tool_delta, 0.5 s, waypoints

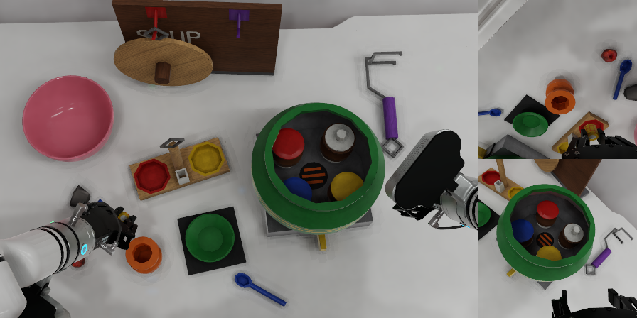R 249 868 250, -14 90 40, 62 -24 75, 61. L -173 934 214, 26 88 40, -82 -1 57, 19. Camera 1040, 0 95 31, 100 0 0

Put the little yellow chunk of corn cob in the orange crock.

R500500500501501499501 L515470495505500510494
